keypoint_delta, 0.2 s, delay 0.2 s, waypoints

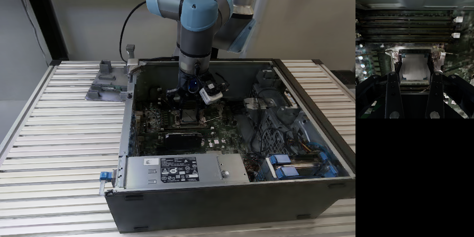R 52 466 491, 0 100 0, 100 0 8, 44. Camera 507, 3 70 71, 100 -4 0

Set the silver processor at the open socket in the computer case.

R500500500488501499514501501
